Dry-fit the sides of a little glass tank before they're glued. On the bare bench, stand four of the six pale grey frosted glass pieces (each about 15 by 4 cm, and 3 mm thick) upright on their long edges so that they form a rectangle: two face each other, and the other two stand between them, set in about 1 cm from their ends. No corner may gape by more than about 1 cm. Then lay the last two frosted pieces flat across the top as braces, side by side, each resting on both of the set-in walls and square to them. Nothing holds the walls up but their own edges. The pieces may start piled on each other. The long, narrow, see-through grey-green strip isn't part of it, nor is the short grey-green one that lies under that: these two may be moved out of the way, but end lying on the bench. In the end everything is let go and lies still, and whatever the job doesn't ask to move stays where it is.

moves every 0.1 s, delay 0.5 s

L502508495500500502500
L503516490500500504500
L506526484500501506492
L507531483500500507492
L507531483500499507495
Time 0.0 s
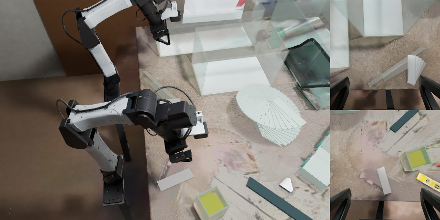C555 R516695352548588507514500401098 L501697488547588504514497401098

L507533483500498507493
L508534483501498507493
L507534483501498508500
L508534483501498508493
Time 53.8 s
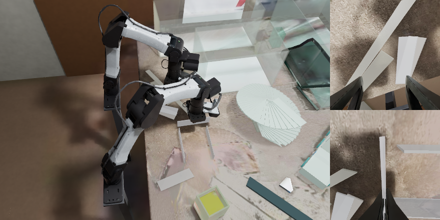C555 R530758416500600502515502401003 L508748454498600498473498404060

hold
R500503498
R500507496
R500509495
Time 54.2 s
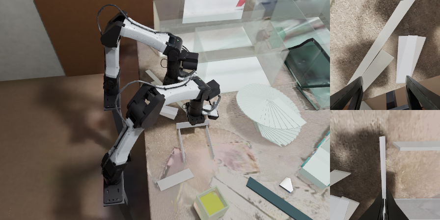C555 R530761414500600499513499401003 L507747454499600499472498404060

R501507494
R501506495
R501504496
R500504498
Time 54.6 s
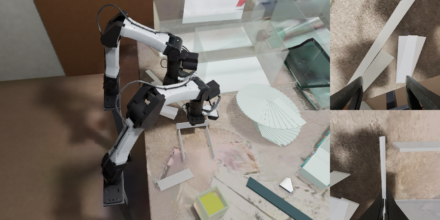C555 R530762414500600499513499401003 L507747454499600499472499404060

R501504499
R500504500
R500505499
R500505499
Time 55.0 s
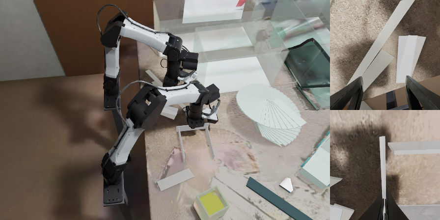C555 R530765412500600499511499401003 L507747454499600499472499404060

R500505499
R500505499
R500504499
R500505499
R500505499
R500504499
R500504499
R500502499500498500514 L500501499
R500500499500498500507 L500502498
R500499499500498500532 L501504496
R500499499500498500527 L501505494
R500495499500498500516 L502508492
R500491499 L503511490
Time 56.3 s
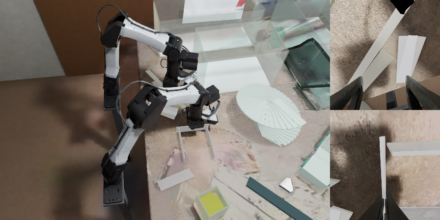C555 R530766412500600499511499401004 L507747454499600499472499404060

R500482500500498500505 L504515488
R502473501 L504518486
R506460504503498497500 L503521485501497501500
R508451506505498496500 L503524486501497502500
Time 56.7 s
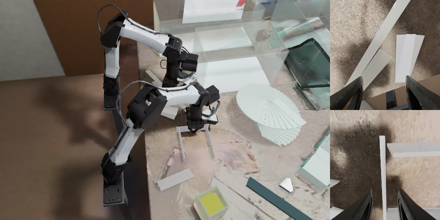C555 R530766412500600500511500401038 L506748453499600499470498405060

R500452506512498496500 L502525486501496503500
R494453507520499496500 L503524487501496503500
R483457505526499499500 L503523488501497503500
R475463506528498502500 L503522489501497503500
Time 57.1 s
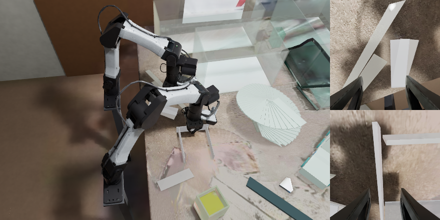C555 R528764411496600497511497401043 L507750448501600498469499405060

R470469507529496504495 L502520491501497503500
R468470509530496504495 L501518493501497503500
R468468509531496503495 L501516495501497502500
R470468510530496503500 L502514497501497502500
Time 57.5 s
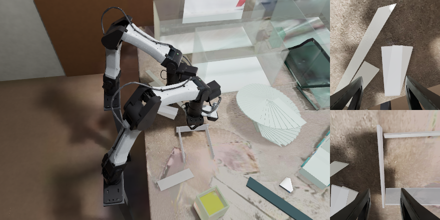C555 R527754410498600505510505401043 L508755443501600498469499405060

R477472510524495502500 L501513498501498502500
R480475510522495501500 L502512500501498502500
R482477509520495500500 L501511500501498502500
R483477507518496500500 L501511500501498503500
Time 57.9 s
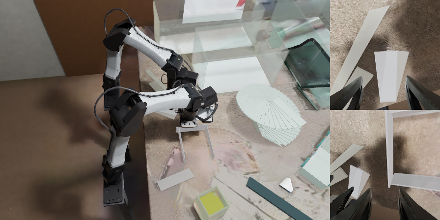C555 R519748409495595530507530405038 L508758440501600498470499405060

R486477507517496499500 L501510500501498502500
R488479507515496499500 L502508500
R489481506514496499500 L502503500
R489481506513497498500
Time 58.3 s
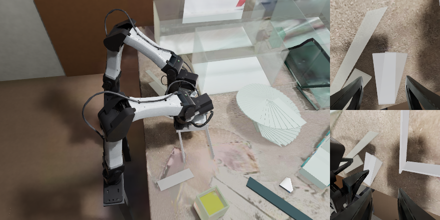C555 R513743410492587549505549413037 L508759439501600498470498405060

R489480505513497498500
R490481505512497498500
R493483505510497497500
R495485505508497497500
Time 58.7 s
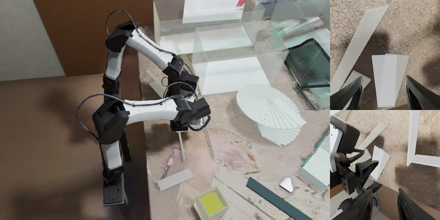C555 R509740411489580559503560420037 L508761439499600499472499404060

R496486504506497497500
R497487503506497497500
R497487503506497497500
R497489503505497497500
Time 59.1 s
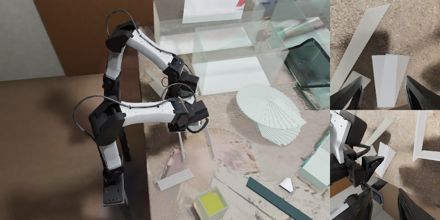C555 R507739411489576564503565424037 L508761440499600499472499404060

R498493502503498498500
R499497501
hold
hold
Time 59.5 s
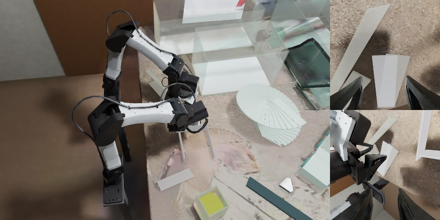C555 R507737411489574566503567426037 L508761440499600499472499404060

hold
L501505499
L501511499
L499515499
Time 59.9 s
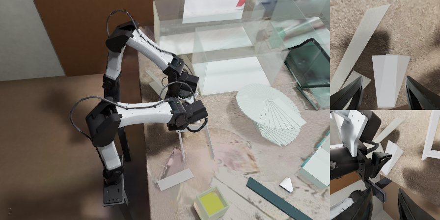C555 R506735412489572569506570429037 L508761440499600499472499404060

L494517500501500503500
L493515501501499503500
L494513501
L494512501
L494512501
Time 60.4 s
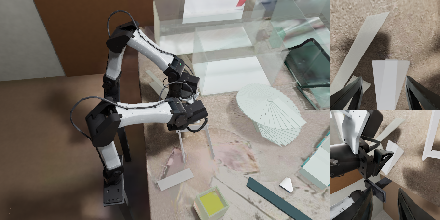C555 R506735412489572569507570429037 L510763439501600498472499404060

L494510501
L494508501
L494507501
L494506501
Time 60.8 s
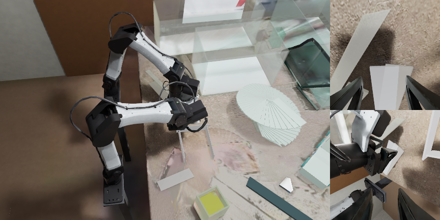C555 R506735412489572569507570429037 L510767439501600499472499404060

L494505501
L494504501
L495504501
L495504501
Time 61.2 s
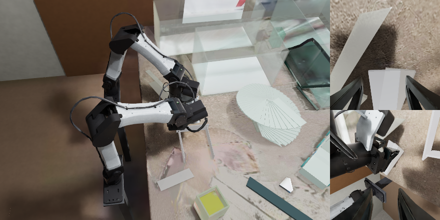C555 R506735412489572569507570429037 L510769439501600499473499404060

L496503501
L497502501
L498501501
L498501501
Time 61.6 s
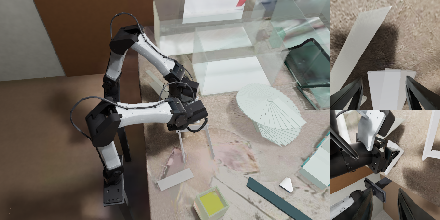C555 R506735412489572569506570429037 L510770439500600499473499404060

L498501501
L498501501
L498501501
R500498498 L498501500500500501488
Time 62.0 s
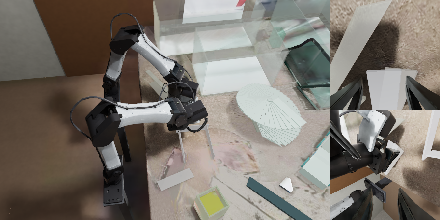C555 R506735412489572569506570429037 L509770439499600499473499404060

R500497496 L498501500500500500488
R502494495 L499501502501500500480
R503491495 L499500504502500500485
R504490496501499496508 L500496505502500500492
R506489498502499495508 L500492505502500500493
R506492502502499495500 L501483504501499500493
R505495505502499495500 L502474503499498499490
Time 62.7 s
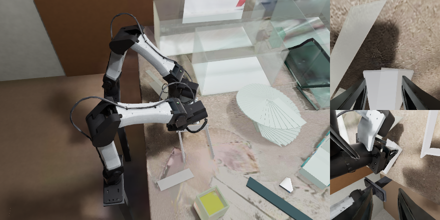C555 R505735411488572568504569428037 L509770438499600498472497404046

R504498507502499496500 L507466499491495498490
R503501508501499497500 L515458492484492495490
R501504508 L520452488477490494490
R498507509 L519451484474489495490
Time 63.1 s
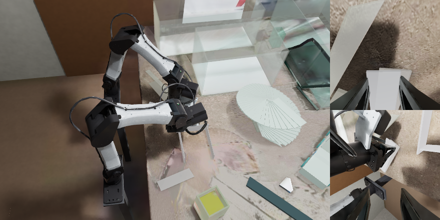C555 R505735409488572568503569427044 L508770438498600498472497404042

R496509510 L518455478472489496490
R495511509 L518458473471489497490
R495512509 L519459469471489497490
R495513509 L521458468470488497490
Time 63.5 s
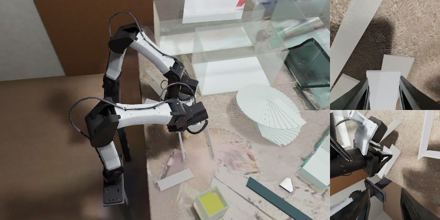C555 R507734410491572569506570428044 L506766440494600495477494403042

R495514509 L522458468470488497490
R495514509 L524458468470488496490
R496512506499499503500 L520462475477491496490
R496513506499500503500 L517463477478492497490
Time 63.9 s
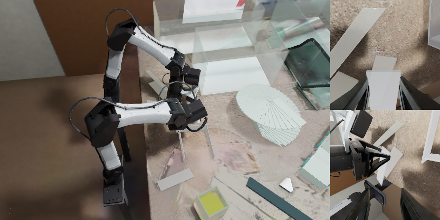C555 R507735412492572569507570429044 L508760436494596474489473404042

R496514507499499503500 L517464479479492497490
R495514507498499504500 L517464481480493496490
R495513506498499504500 L512467485483495497490
R496515506499499503495 L510469487485496497490
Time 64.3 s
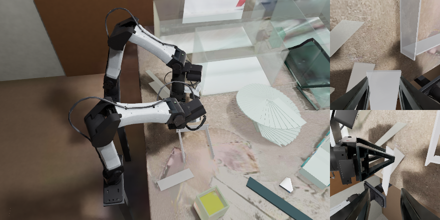C555 R507736415493571570508570429044 L512755429497588453501453412042

R496516507499499503495 L510470488486496497490
R495517507498499504500 L509471489486496497490
R495517508498500504500 L507474492488497497490
R496517508498500503500 L504476494490498497490
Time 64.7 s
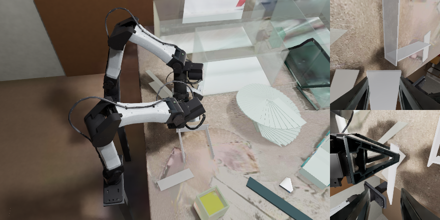C555 R507737416493571570508570429044 L515752424501581441508441419042

R495516506498500504500 L503477496492499497490
R495515505498499504500 L503477497493500496490
R496513504498499504500 L504477497493500496490
R496512504499499503500 L504477497493500496490
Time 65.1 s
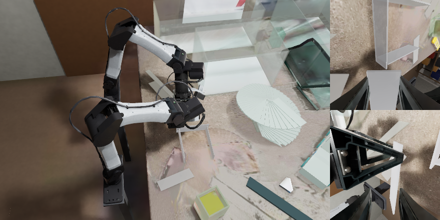C555 R507739418493571570508570429040 L518749421504576435512435425042

R496511503499499503500 L504479497495500496490
R496511503499499503500 L503485497496501497490
R496509502499499503500 L503490498498501498490
R498506502 L504494499
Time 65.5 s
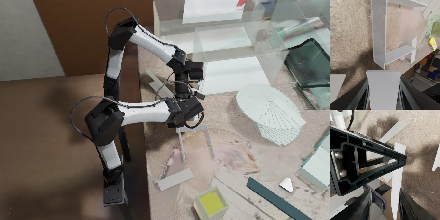C555 R506740418493571570508570429040 L517749421504575434513434426042

R499502501 L503496500
L502499500
hold
hold
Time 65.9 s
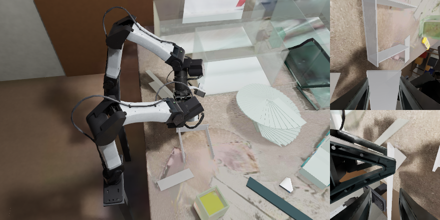C555 R506742419491572569507570429040 L517745420506571430512430429042

hold
hold
L500502501
R500500500500500500479
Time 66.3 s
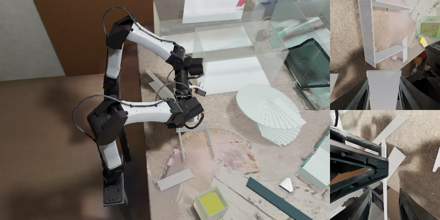C555 R506743419490572569506569428040 L518743420506571430511429430042

R500501499500500499479
R500501499500500499472
R500500500500500500481
hold
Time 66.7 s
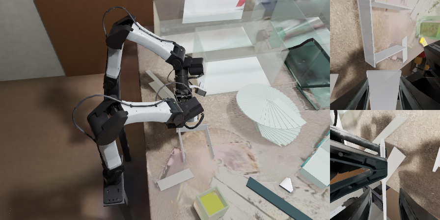C555 R506743419490572569506569428040 L518743420506571430511429430042

hold
hold
hold
L500502500500499500519
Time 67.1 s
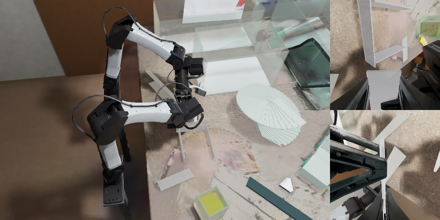C555 R505743419490571569506570429004 L518743420506571430510429430042

L500502500500499500519
L500502500500499500512
R501498501
R500497501 L499502500
R500497501 L498502501
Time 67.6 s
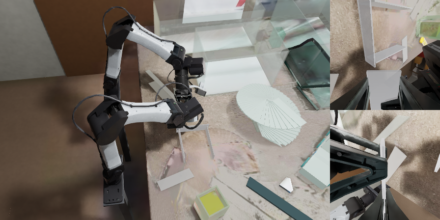C555 R505743419490571569506570429003 L518743420506571430510429430045

R501497496 L498500503
R502497491 L497498505
R509497479497499498498 L495493511501500501500
R517496469494499496498 L493488516502501500500
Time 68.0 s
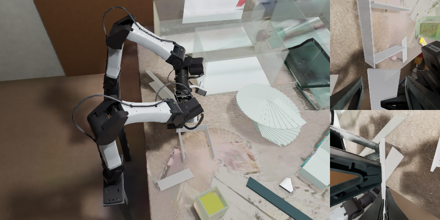C555 R505744419491573568506569428003 L519743420507570429510429430060

R528494466489498492498 L493485520505501497500
R535494465486497490498 L494481522507501493500
R532496471486496490498 L495482519506502492500
R532498468485496490498 L493485521508502492500
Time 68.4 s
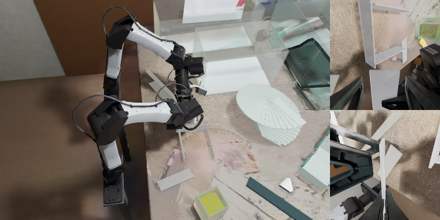C555 R504745417488574567504567426003 L519743421507571430512429430060

R532499465483496491498 L488491525511501494500
R530499467484497491498 L488493523511501495500
R532499465483497491498 L485496525512501495500
R532498462482497492498 L482500528513501497500
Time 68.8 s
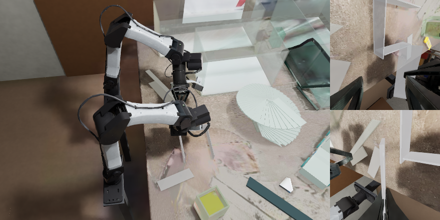C555 R509744406488581557503558418003 L515741427506574433515433427060

R530499465483498492498 L483502526512501498500
R530499463482498492498 L484501527513501497500
R529498460480498494498 L483501529514501498500
R528498464483498494498 L484501527512501498500
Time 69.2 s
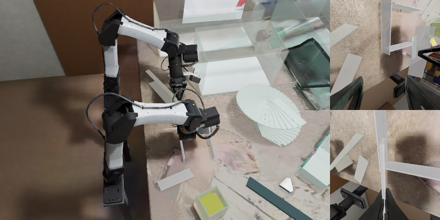C555 R517744397491590543507544410003 L513737434511579440512439421060

R529499461482498494498 L485501529513501498500
R529499458480498495498 L483501531514501498500
R526498463483498495498 L484502527512501499500
R522501464486498495498 L484501530514501498500
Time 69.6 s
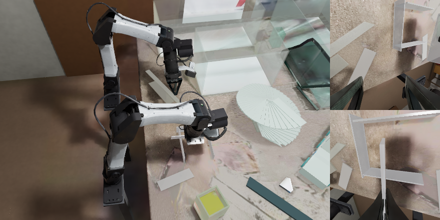C555 R525744388494596527509528404003 L508737442513586450512449415060

R517503464489498496498 L483501535515501499500
R513511471492499497498 L482501540517501499500
R509518480495499498498 L483500543518501498500
R504524490496498499498 L484501541518501499500
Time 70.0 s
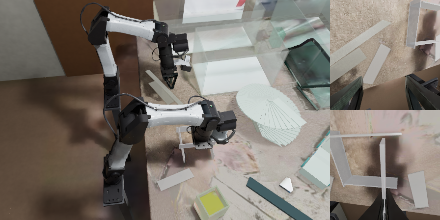C555 R533744378497599511511511401003 L505736451517591461512459410060

R497528495497498502498 L485501538517501500500
R496524496497499502498 L486502530514502501500
R497520498498499502498 L487503525512502501500
R497517499 L488503521510502501500
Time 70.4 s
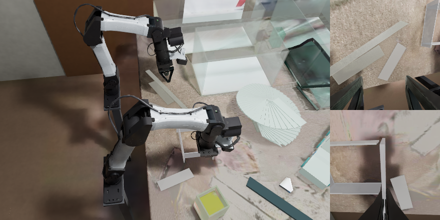C555 R537746370500600502511502401003 L501735462520594474513471405060

R498516500 L490502518509502501500
R497515501 L492502516508502501500
R497513502 L493502513507502501500
R496511501 L494502511505502501500
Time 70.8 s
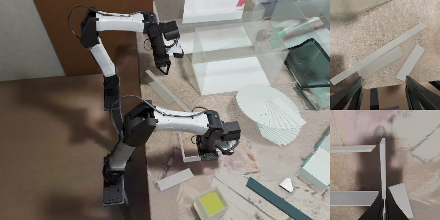C555 R538753369501600501512501401003 L498734474524597489514486402060

R497511501 L494502510505502501500
R497512502 L494502510505501501500
R497514502 L495501510505501500500
R496512501 L496501508504501500500
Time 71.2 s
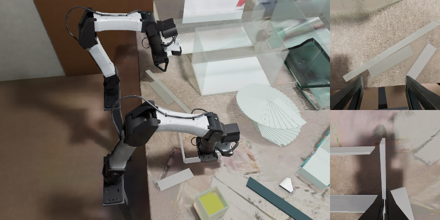C555 R538756370500600501512501401003 L497734478524597495514492401060

R496509499 L496502505503501501500
R497506499 L496503503502502501500
R498506499 L497502502
R498506499 L497502502
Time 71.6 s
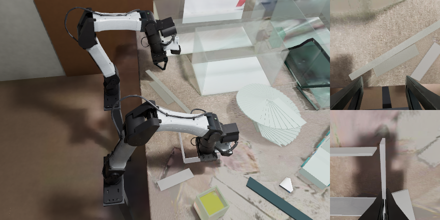C555 R538758371501600502513501401003 L496734481524597499514495401060

R498505498 L497502501
R499503498 L497502501
L498501501
hold
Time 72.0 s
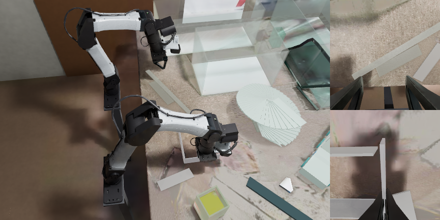C555 R537759371500600501513501401003 L496734482524597500514497401060

hold
hold
hold
R499503502
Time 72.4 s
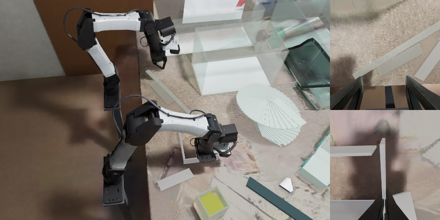C555 R537760371499600500512500401003 L495734482524597501512498401060

R499507504
R498509505
R498509505500501500498
R498508504
R499506503
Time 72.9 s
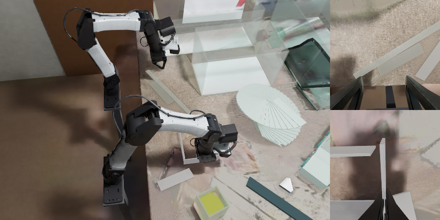C555 R537761371500600500512500401003 L495734483524597501512498401060

R499506501
R499507500
R499506500
R499504500
